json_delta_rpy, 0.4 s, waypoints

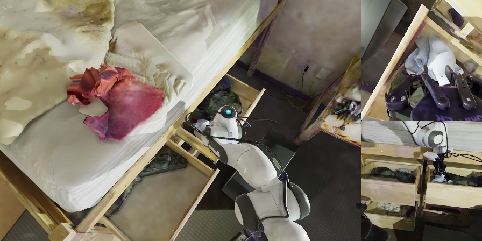R 715 -327 -398, 12 -8 -99, 61 79 1, 39. Camera 392 156 737, 40 -28 -88, -57 -82 0

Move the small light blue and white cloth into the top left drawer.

{"arm": {"position": {"x": 25.5, "y": -6.9, "z": -67.4}, "rotation": {"roll": -0.1, "pitch": -2.7, "yaw": -1.1}}}
